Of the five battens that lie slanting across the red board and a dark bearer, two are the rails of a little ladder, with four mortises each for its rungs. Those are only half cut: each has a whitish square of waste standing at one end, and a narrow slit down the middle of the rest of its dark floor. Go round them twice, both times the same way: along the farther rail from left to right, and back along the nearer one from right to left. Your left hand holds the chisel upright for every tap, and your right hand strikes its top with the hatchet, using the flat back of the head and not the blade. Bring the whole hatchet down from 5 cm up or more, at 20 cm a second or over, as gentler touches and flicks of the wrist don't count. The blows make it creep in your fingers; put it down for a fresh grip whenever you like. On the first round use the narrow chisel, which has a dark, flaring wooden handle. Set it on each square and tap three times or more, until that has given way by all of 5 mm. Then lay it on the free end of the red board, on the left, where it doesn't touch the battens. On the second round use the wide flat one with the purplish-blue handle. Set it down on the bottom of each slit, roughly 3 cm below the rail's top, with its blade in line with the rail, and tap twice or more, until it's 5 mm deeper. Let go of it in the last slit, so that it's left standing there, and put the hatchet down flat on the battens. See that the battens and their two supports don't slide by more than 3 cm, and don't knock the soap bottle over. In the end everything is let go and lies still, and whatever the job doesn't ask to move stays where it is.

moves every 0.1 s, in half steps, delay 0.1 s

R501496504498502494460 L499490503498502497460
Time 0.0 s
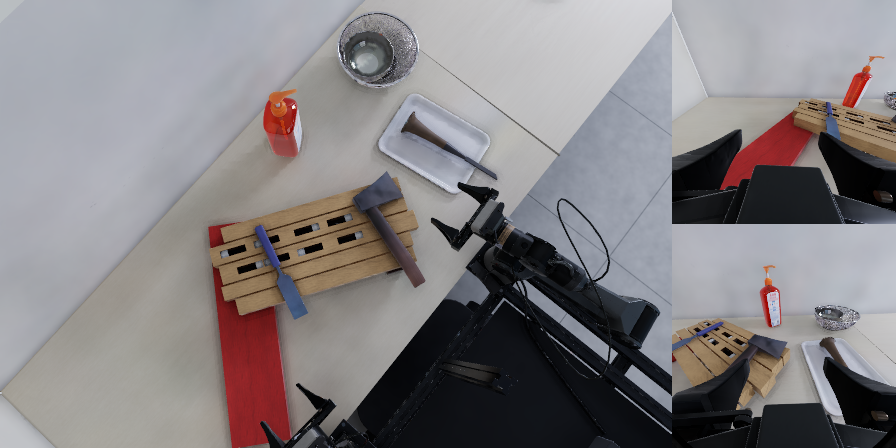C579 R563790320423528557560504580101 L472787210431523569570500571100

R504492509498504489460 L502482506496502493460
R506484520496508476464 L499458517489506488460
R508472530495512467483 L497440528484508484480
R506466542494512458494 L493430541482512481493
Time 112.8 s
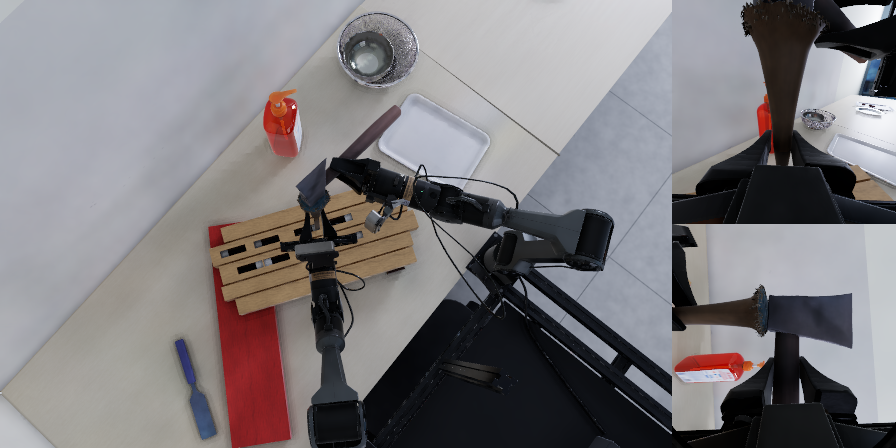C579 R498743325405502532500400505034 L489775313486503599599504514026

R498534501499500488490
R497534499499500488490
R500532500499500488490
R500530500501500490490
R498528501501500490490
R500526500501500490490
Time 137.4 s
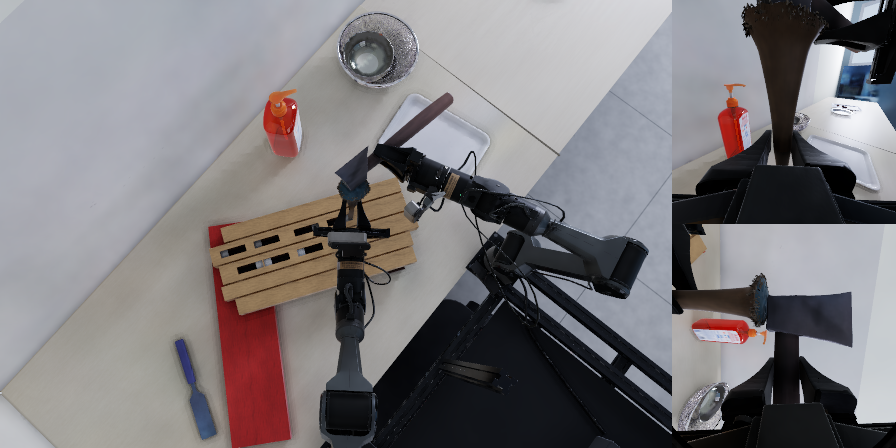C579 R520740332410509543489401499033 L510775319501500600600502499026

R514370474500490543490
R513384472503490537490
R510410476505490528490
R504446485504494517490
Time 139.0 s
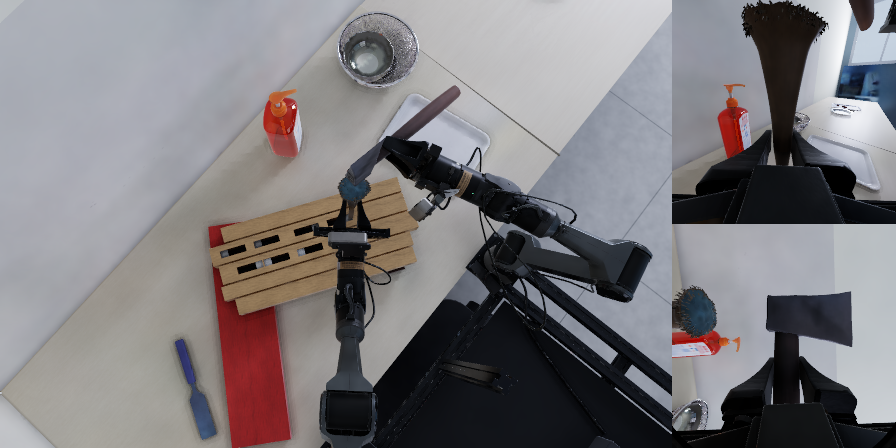C579 R521723329409492540509400499033 L510775319502500600600503498026

R492532503498498494490
R484604506491498479490
R481670508484496465490
R488674508484498465490
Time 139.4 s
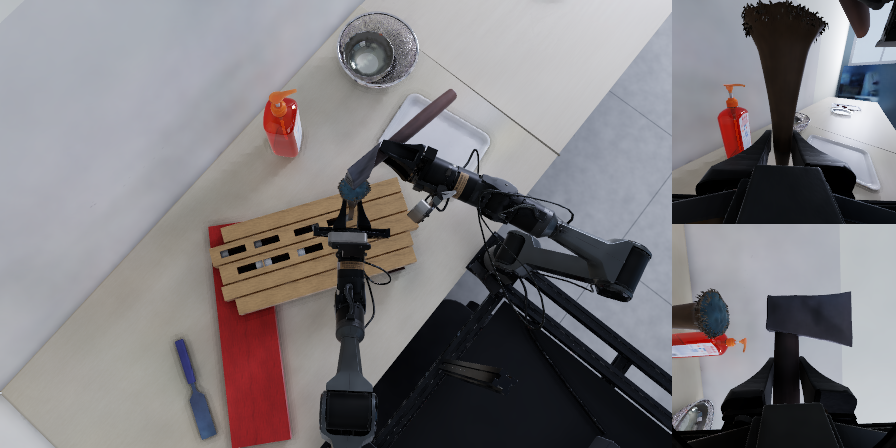C579 R520731329408497539503400501033 L510775319502500600600503498026

R496614508489500476490
R501550504499500488490
R501546504504502485490
R501546504504502485490
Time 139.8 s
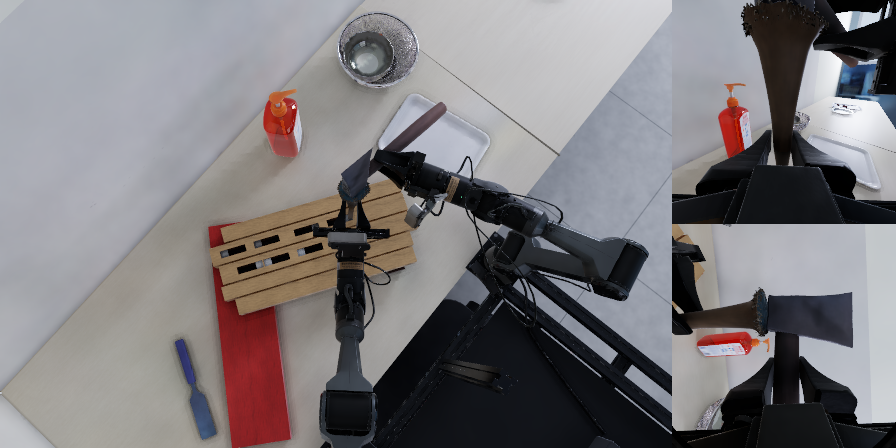C579 R520742329408505538498400509034 L509775319501500600600503499026

R499546506503502483490
R499546506502502484490
R502544506502502484490
R501542504502502484490
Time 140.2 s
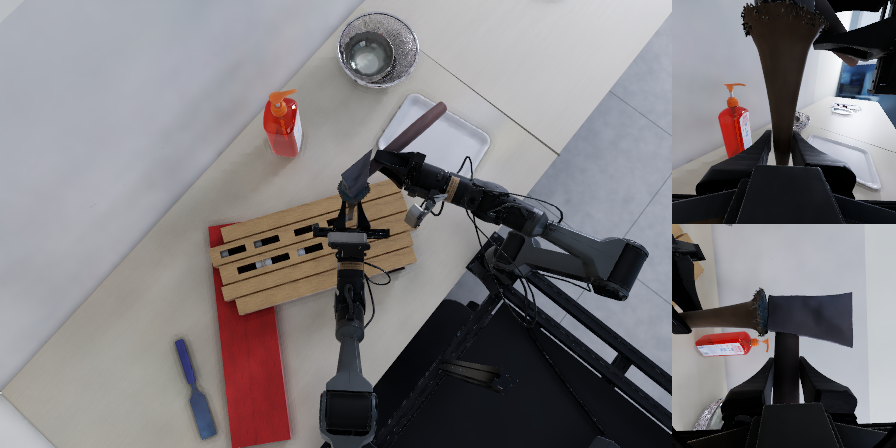C579 R520742329408505538498400508033 L509775319501500600600503499026

R501540504500502486490
R501538504501502487490
R501536504501502487490
R501536504501502487490
R501534504502502489490
R501532504502502489490
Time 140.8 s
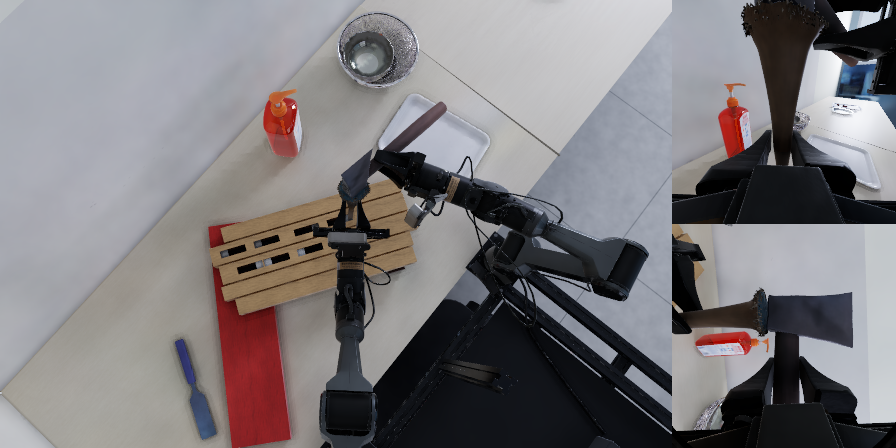C579 R520742329408505538498400508033 L509775319501500600600503499026

R501530504502502489490
R502530503502502489490
R502530503502502489490
R501530504502502489490
R501530504499502488490
R501530504499502488490
R502530503501502490490
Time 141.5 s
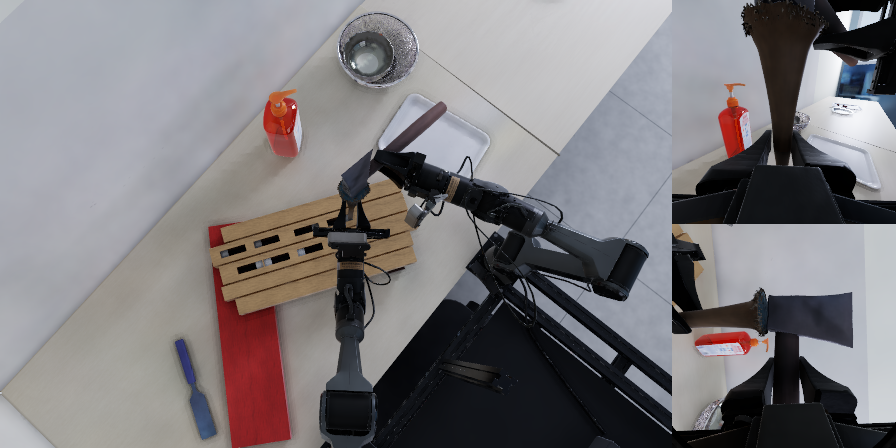C579 R520742329408505538498400508033 L509775319501500600600503499026

R502530503502502489490
R501530504502502489490
R501502504504502495490
R502472503507502500490
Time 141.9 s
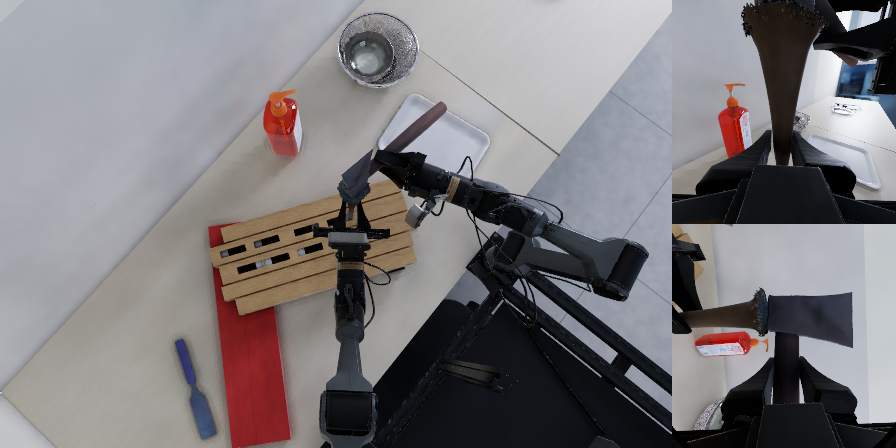C579 R520742329408505538498400508033 L509775319501500600600503499026

R506428501509504511490
R508386502513504520490
R513366498513504527490
R518346495512502535490
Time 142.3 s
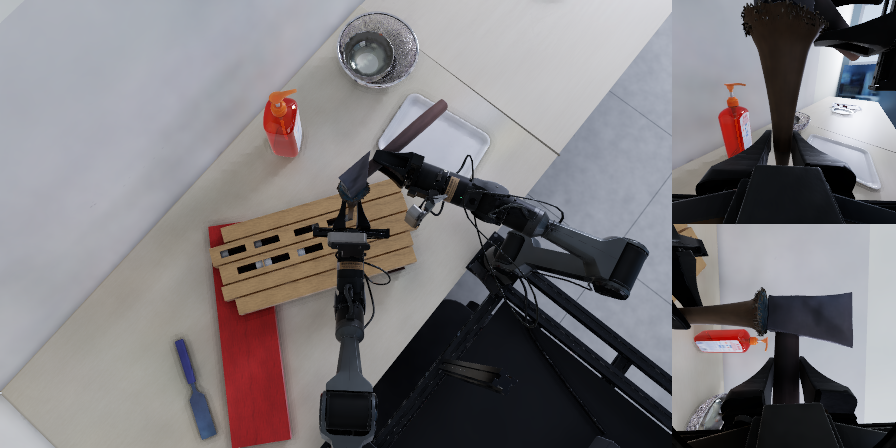C579 R519741329408507539494400503033 L509775319501501600600503499026

R519354492506500537490
R517360486501496540490
R514364478500494543490
R513366477498492544490
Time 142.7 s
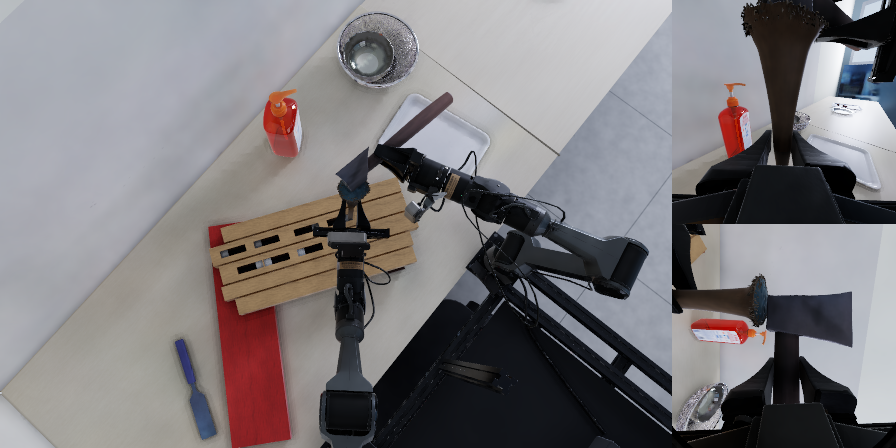C579 R520740332410509543489401498033 L509775319501501600600503499026

R513364477498492544490
R513364477497492545490
R512374475497490543490
R510396476500490536490
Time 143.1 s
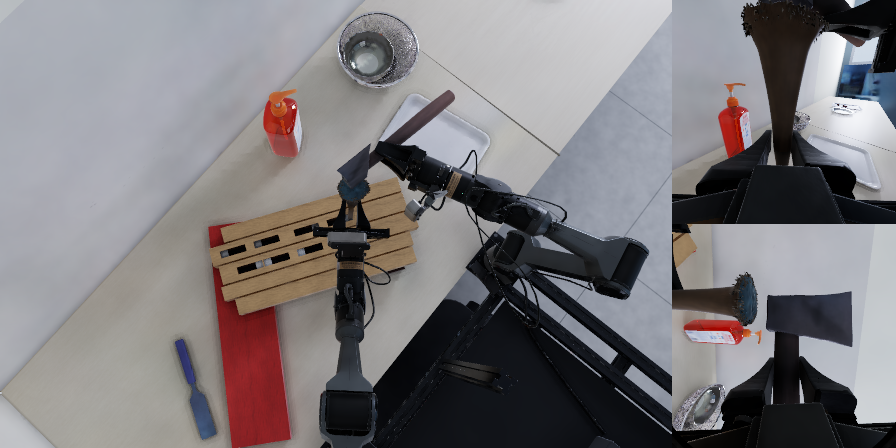C579 R520735332410504543495400499033 L509775319501501600600503499026

R508426480502492525490
R506460491503496512490
R501490502
R499508506
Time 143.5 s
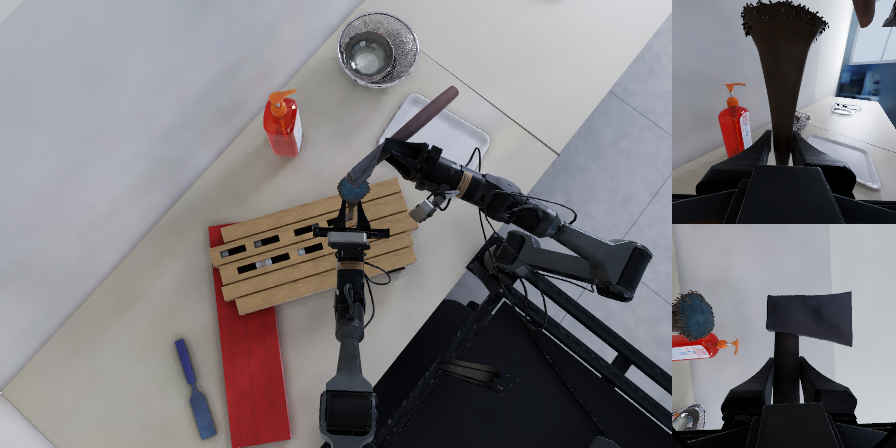C579 R521722328408490539510401498033 L509775319501501600600503499026

R497512507
R496512505
R498510504
R498510504
R498510504
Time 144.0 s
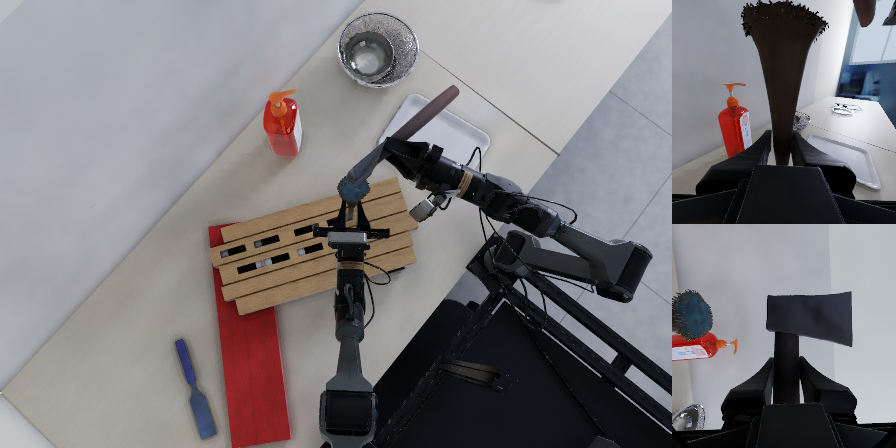C579 R521722329408490539511401498033 L509775319501501600600503499026

R498508504
R498508501
R498506501
hold
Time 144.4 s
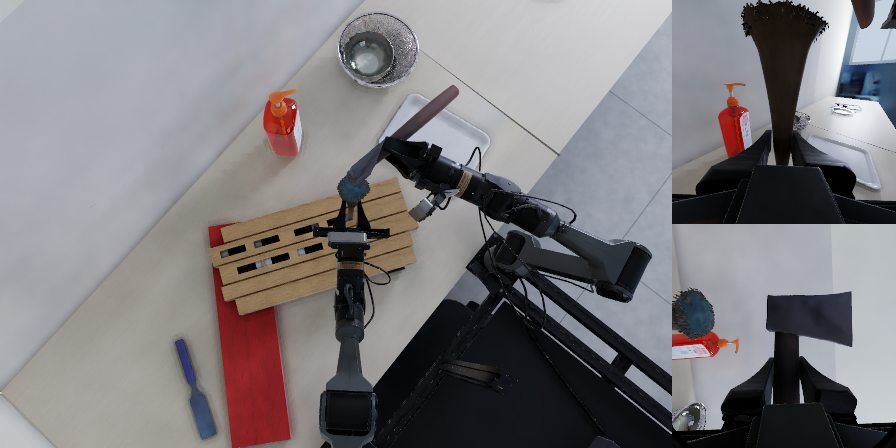C579 R521723329409491539509400498033 L509775319501501600600503499026

hold
hold
hold
R491552504495500489490
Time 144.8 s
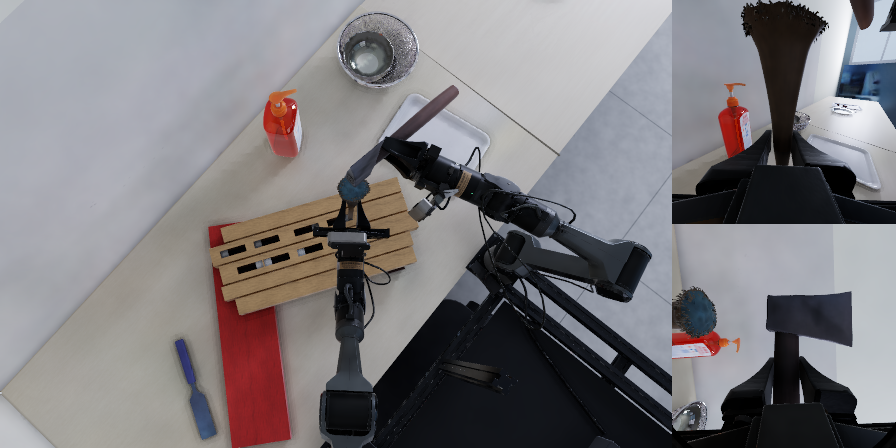C579 R521723329409491540509400499033 L509775319501501600600503499026

R482654509486498468490
R483698507482496459490
R489656505485496467490
R497576502493498483490
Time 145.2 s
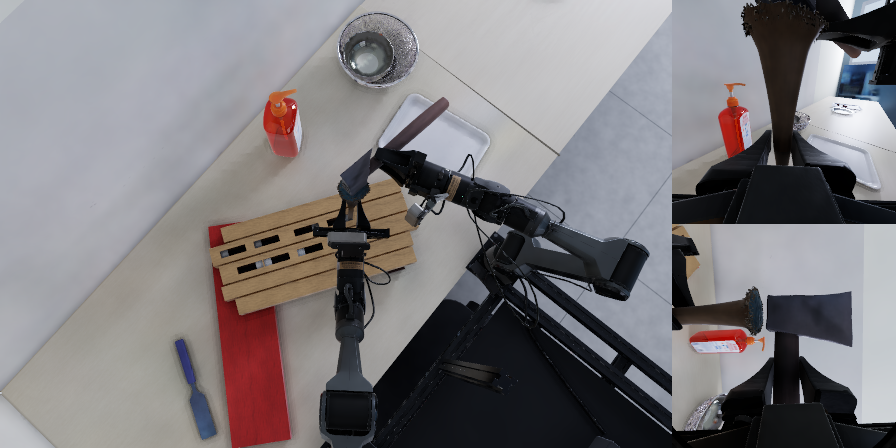C579 R520741330408505539498400507033 L509775319501501600600503499026

R497544499504498485490
R497544499506500484490
R498544501504500485490
R498544501504500485490
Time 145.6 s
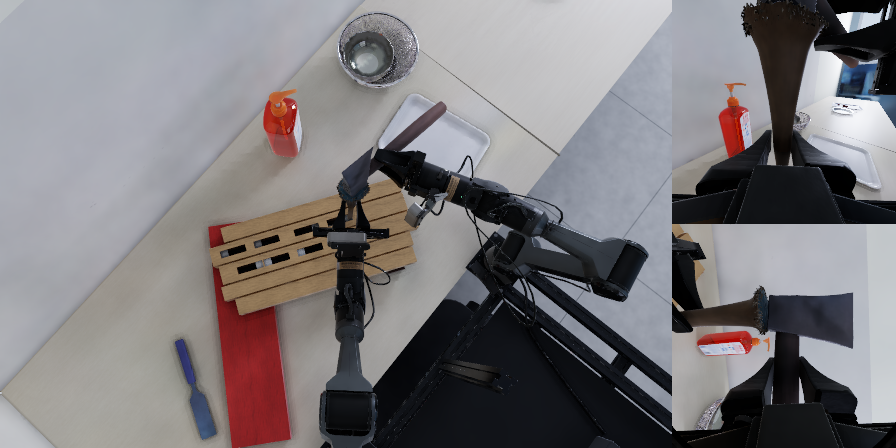C579 R520743330408506538498400509034 L509775319501501600600503499026

R498542501503500486490
R498540501503500486490
R498538501501500487490
R499538503501502487490
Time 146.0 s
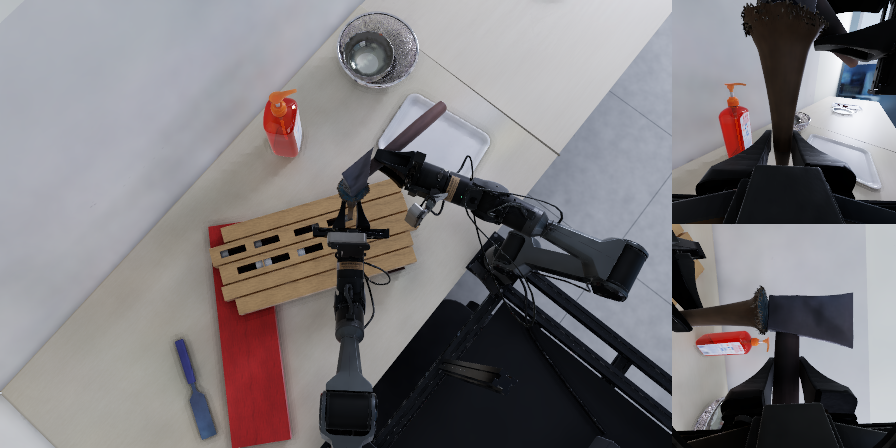C579 R520743330408505538498400508034 L509775319501501600600503499026

R499536503501502487490
R499534503501502487490
R499532503499502488490
R499530503499502488490
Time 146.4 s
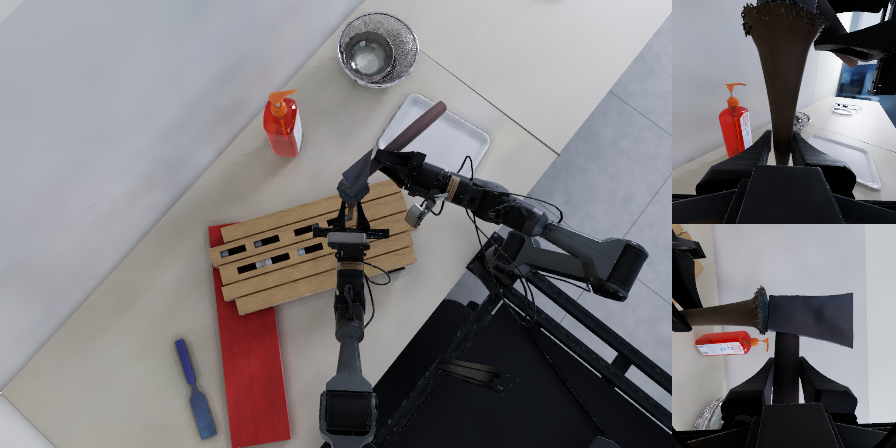C579 R520743330408505538498400508034 L509775319501501600600503499026

R499530503499502488490
R499530503501502490490
R501530502501502490490
R501526502501502490490
R501524502501500490490
R501524502501500490490
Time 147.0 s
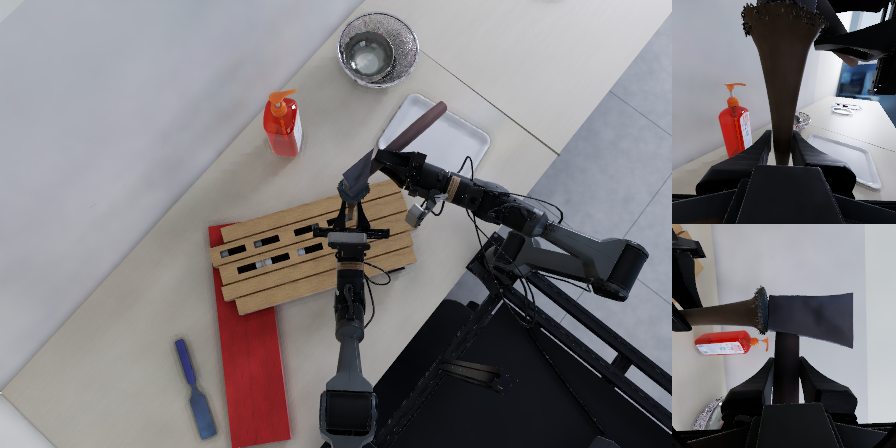C579 R520743330408505538498400507034 L509775319501501600600503499026

R501524502501500490490
R498524501502502492490
R498522501502502492490
R498524501502502492490
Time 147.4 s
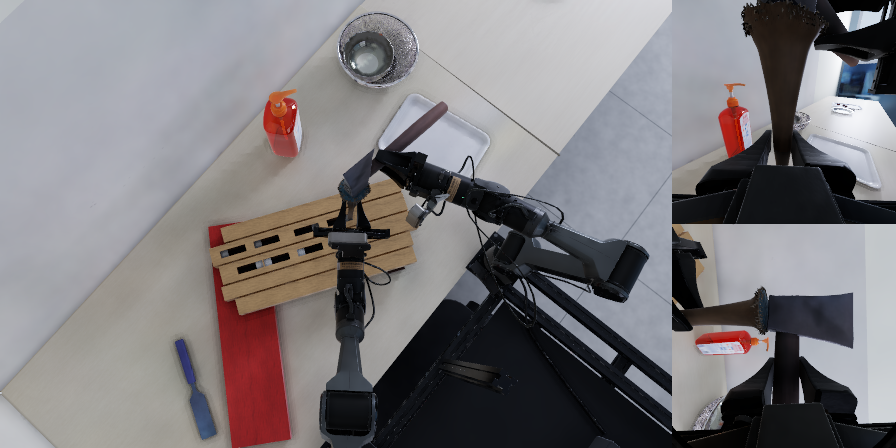C579 R520743330408505538498400507034 L509775319501500600600503499026

R499524503499500491490
R499524503499500491490
R499524503499500491490
R498524501501502490490
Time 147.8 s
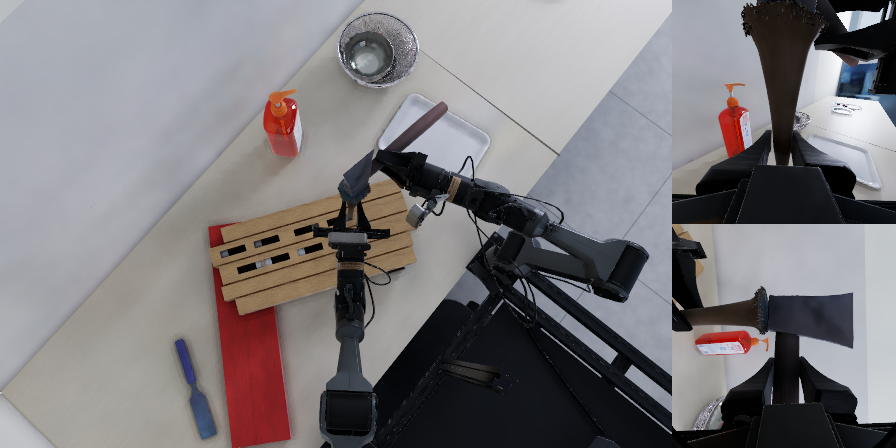C579 R520743330408505538498400507034 L509775319501500600600504499026

R498524501501502490490
R498524501501502490490
R498522501501500490490
R498522501501500490490
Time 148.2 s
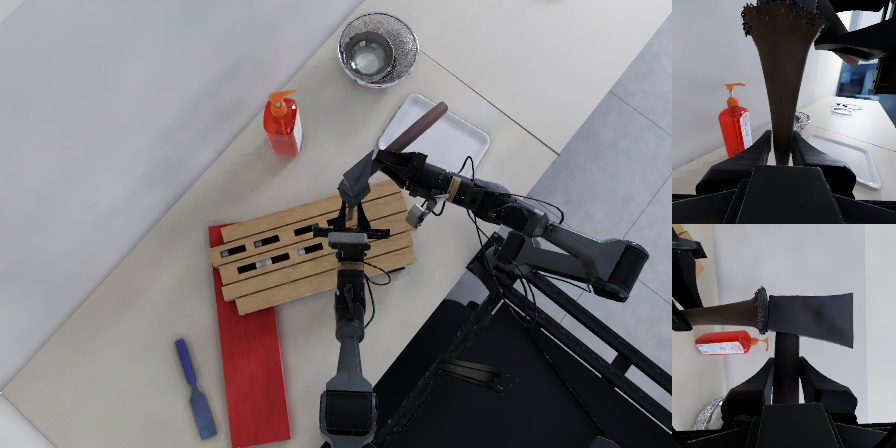C579 R520743330408505538498400507034 L509775319501500600600503499026

R498504501502502496490
R498488501504502499490
R500460500508502504490 L498498501
R502432499508502512490
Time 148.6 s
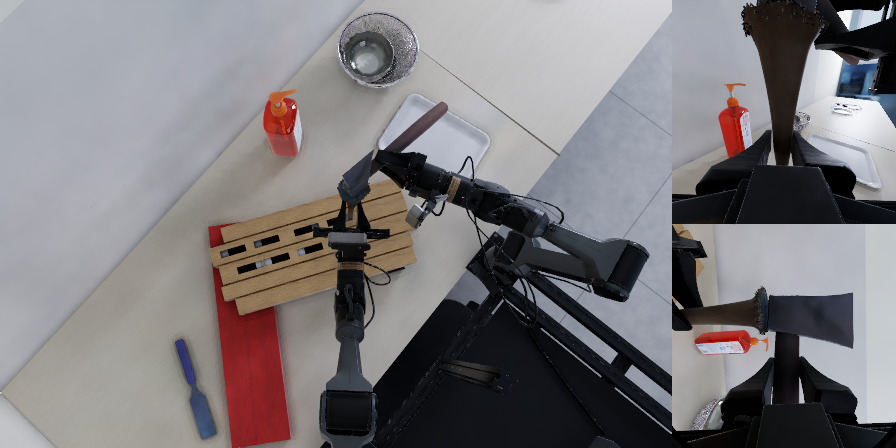C579 R520742329408505538497400506034 L509775319501500600600503499026

R503412498508502516490 L498496501
R504388499510502522490 L498492501
R509364499510502532490 L500486500504500499490
R512340497510502539490 L500480500507500500490
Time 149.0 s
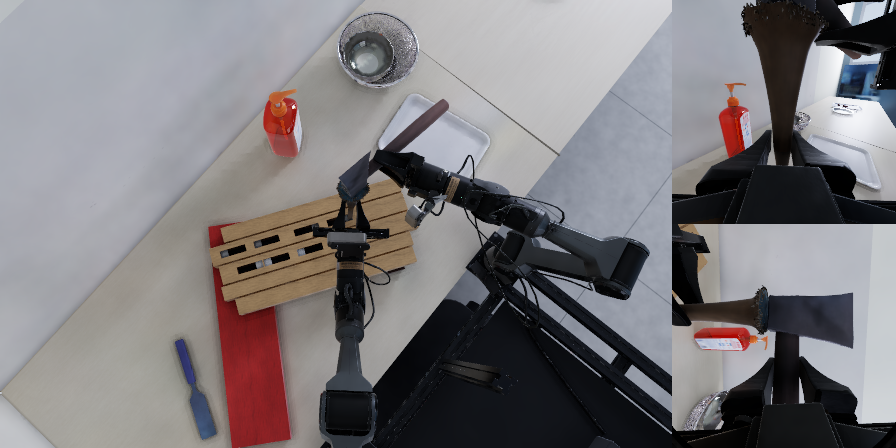C579 R519741329408507539493400501034 L509775319501501600600503499026

R514348496506500542490 L499482498507500500490
R516356492500498543490 L501482497506500501490
R517356486498496547490 L502482499506500501490
R518358483496494548490 L501482497507500500490
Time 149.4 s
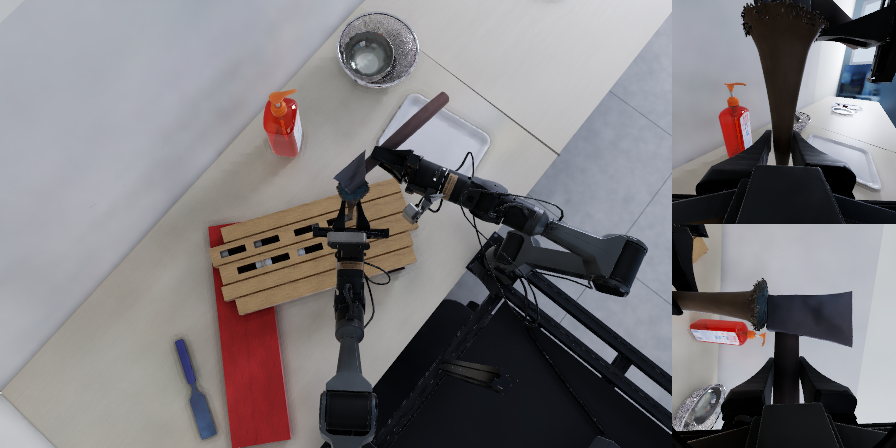C579 R519740331410509542489401496033 L509775319501501600600503499026

R518358483496494548490 L499482498507500500490
R518358483496494548490 L499480498507500500490
R517356482496494548490 L499482498507500500490
R518336488500496550490 L499470496510500501490
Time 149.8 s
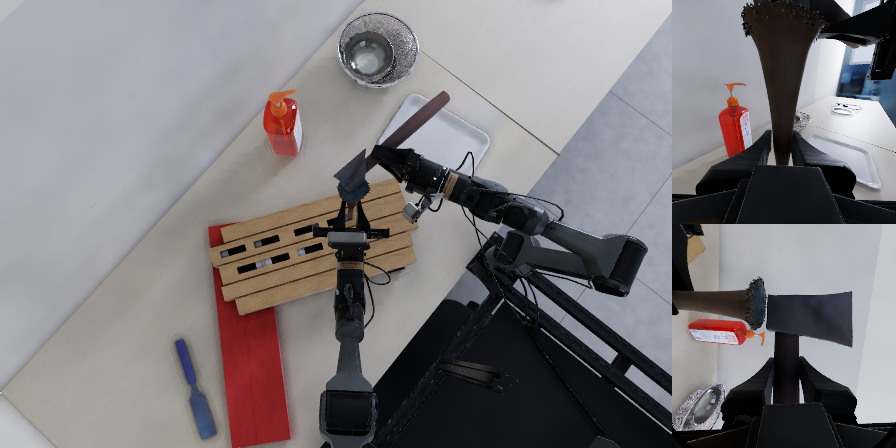C579 R519738331410507542491400497033 L509775319501501600600503499026

R518356488503496544490 L499470496510500501490
R516360492508498538490 L499458496512500499490
R513392494509498528490 L499456496513500501490
R511410512505506518490 L499438488516500499490
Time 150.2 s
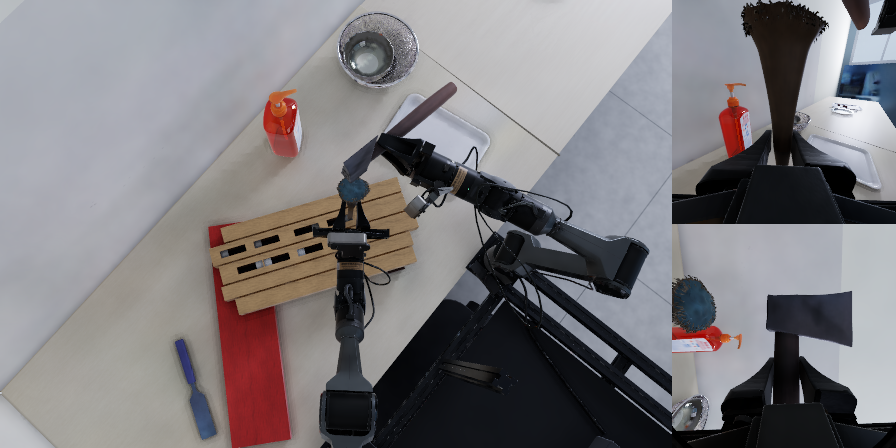C579 R520722331410493543506400497033 L509775319501500600600503499026

R512422528501514512490 L499420484519500499490
R512440540495520503490 L499410481522500500490
R514454546493522497490 L499410484522500500490
R515466543490522492490 L498426487519500499490
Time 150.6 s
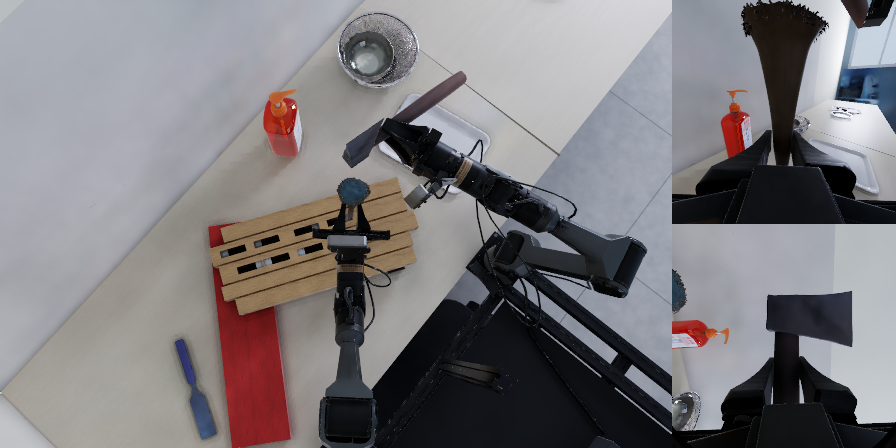C579 R521715336413493549507400498033 L509770317501497600600503499026

R514470539489520491490 L499442491516500499490
R513472530488516489490 L500452493514500500490
R512472521487512487490 L498456494513500501490
R509474511488506486490 L498454494513500501490
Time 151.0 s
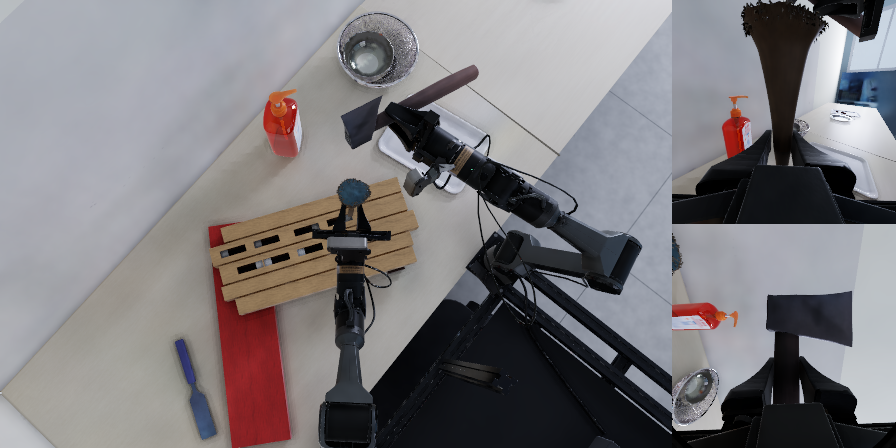C579 R523716343420508559496400508033 L509767316501495600600503499026

R508476504487504485490 L498454494514500500490
R508478497490500485490 L498454494514500500490
R507478493490498485490 L499460496512500499490
R504478485490494485490 L507474486506502501490
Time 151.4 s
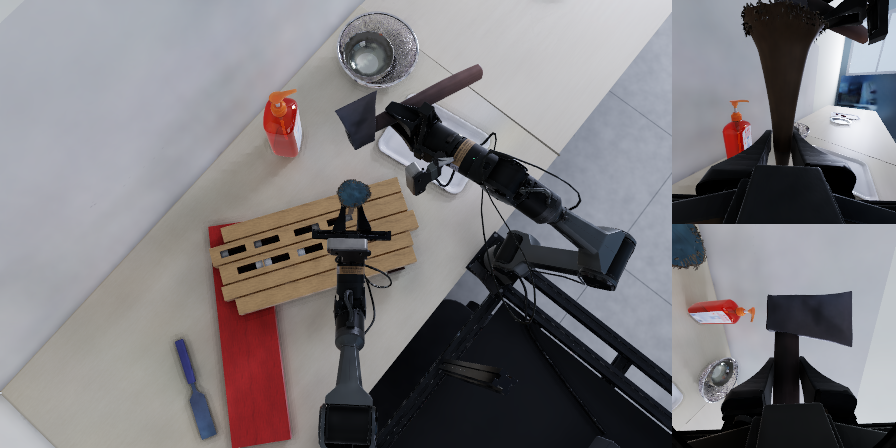C579 R524718343423526559482403519033 L509764316501492600600503499026

R504478481491492487490 L513488477
R503480476493488486490 L525502459497506499490
R505482475493488486490 L533512449493508500490
R503480483496492493490 L525512459494506499490
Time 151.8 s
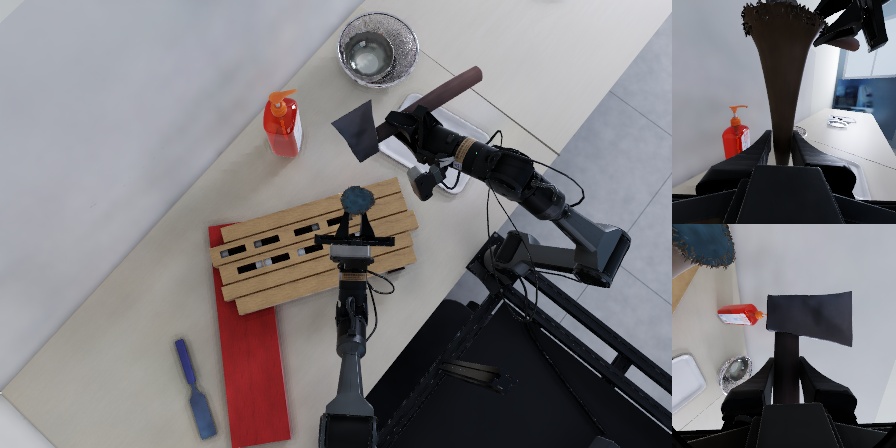C579 R525720338425542551468409526033 L512761311503490599600503497026

R507490486496494493490 L519516471493504500490
R509498489494498492490 L514520481493504500490
R512504492493498490490 L512524485493502500490
R507494496 L508522490
